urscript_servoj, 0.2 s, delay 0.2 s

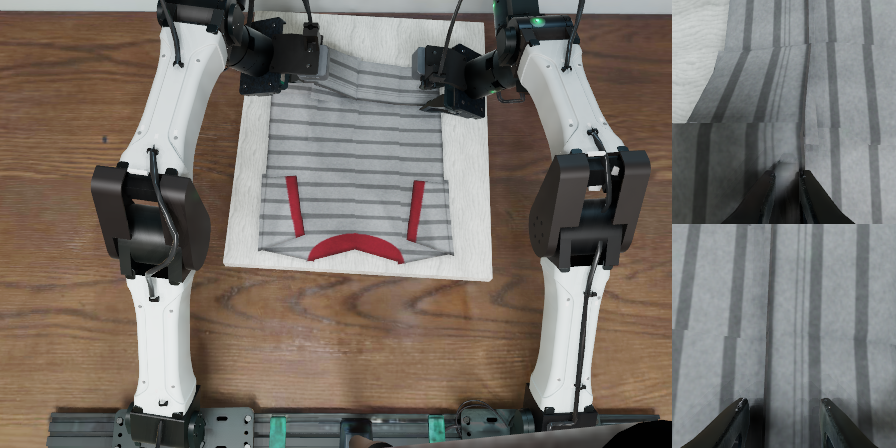R joints 4 141 126 -62 -39 -83, 516 -116 108, 14 63 -76, 99 -3 15, 35. L joints -9 135 132 -67 29 85, 514 94 172, 23 -52 -82, -95 6 -31, 13. Camera 23 38 904, 33 -1 -95, 0 -100 1
servoj([0.0650, 2.4591, 2.1949, -1.0869, -0.6800, -1.4572]) # right
rq_move(157) # right
servoj([-0.1629, 2.3639, 2.3110, -1.1667, 0.5107, 1.4913]) # left
rq_move(220) # left

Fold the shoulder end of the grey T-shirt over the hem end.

servoj([0.0664, 2.4680, 2.1926, -1.0798, -0.6920, -1.4559]) # right
rq_move(154) # right
rq_move(255) # left
